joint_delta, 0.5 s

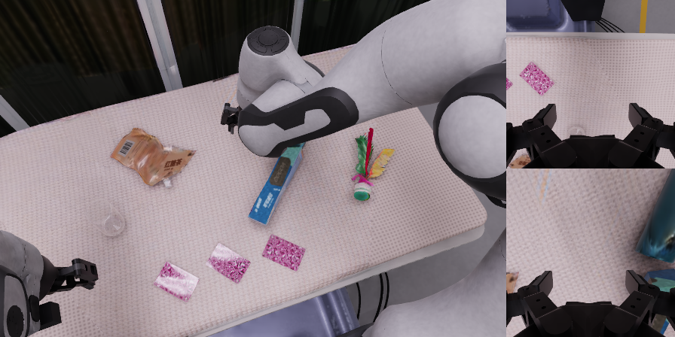R joints -30 25 38 -128 -26 151 8, 559 -154 83, 9 6 -99, -45 -89 -9, 85. L joints -4 -42 10 -167 8 126 134, 300 275 220, 0 0 -100, 0 100 0, 85. Camera 98 13 893, 41 -15 -90, -35 -94 0

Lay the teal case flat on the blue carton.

R443502443558548420485501 L500500500500500500500501
